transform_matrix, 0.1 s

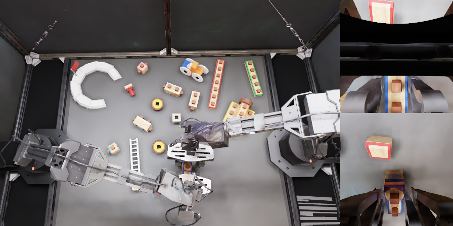R -58 -62 45, -26 2 -97, -7 -100 0, 47. L -88 -57 16, 26 -2 -96, -7 -100 0, 31. Camera -146 0 925, 31 0 -95, -3 -100 -1
right matrix: 0.964 -0.072 -0.257 -0.058 -0.070 -0.997 0.017 -0.062 -0.257 0.002 -0.966 0.045; gripper: 0.047
left matrix: 0.962 -0.070 0.264 -0.088 -0.068 -0.998 -0.016 -0.057 0.264 -0.002 -0.964 0.016; gripper: 0.031

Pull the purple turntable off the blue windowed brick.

right matrix: 0.964 -0.071 -0.257 -0.059 -0.070 -0.997 0.012 -0.062 -0.257 0.006 -0.966 0.045; gripper: 0.043
left matrix: 0.966 -0.067 0.249 -0.086 -0.056 -0.997 -0.049 -0.061 0.252 0.033 -0.967 0.033; gripper: 0.000
